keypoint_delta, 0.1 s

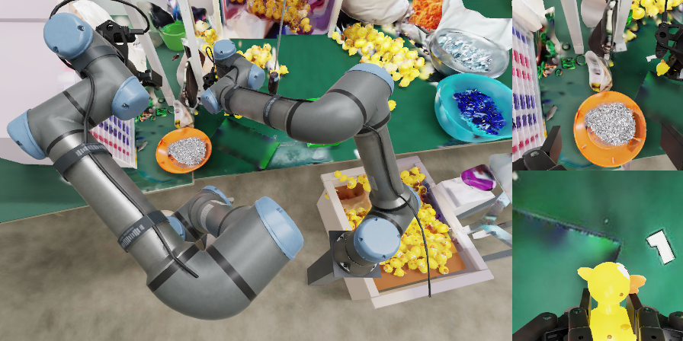R -103 921 761, 1 100 -1, 19 1 98, 34. L -326 582 568, 0 88 48, 100 0 1, 88. Camera 1001, 0 89 46, 100 0 0

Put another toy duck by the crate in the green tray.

R501498499506500534493499468
